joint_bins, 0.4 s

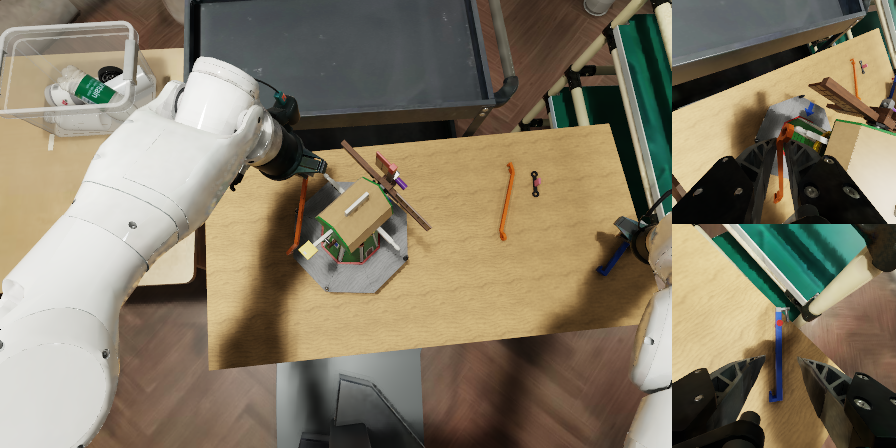R joints 10 -68 -124 -60 -156 28 3, 429 -602 70, 14 -36 -92, -70 -70 17, 39. L joints -21 -76 52 -56 -139 58 -16, 558 67 222, 5 -36 -93, -40 -86 31, 7. Camera 308 22 861, 24 -1 -97, -4 -100 0

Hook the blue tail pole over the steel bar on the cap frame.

128 128 128 128 128 128 128 136 127 120 146 124 114 114 123 0
